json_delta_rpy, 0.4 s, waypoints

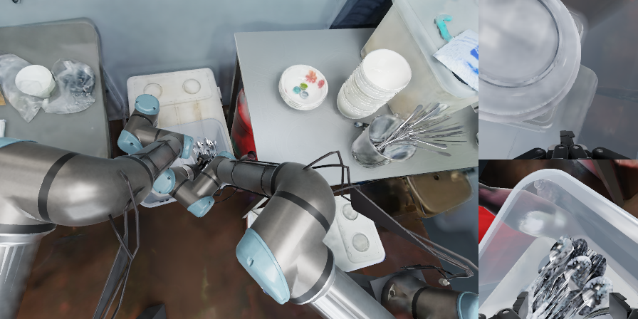R 570 50 -303, 30 -44 -85, -63 58 -52, 88. L 703 279 -311, -10 26 -96, -38 88 28, 0. Camera 259 88 701, 31 -18 -93, -22 -97 11

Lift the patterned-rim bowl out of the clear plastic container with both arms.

{"right": {"position": {"x": 0.8, "y": 3.1, "z": -30.4}, "rotation": {"roll": -0.1, "pitch": 0.1, "yaw": 0.1}}, "left": {"position": {"x": -2.4, "y": -1.5, "z": -28.2}, "rotation": {"roll": -0.1, "pitch": 0.0, "yaw": -0.1}}}
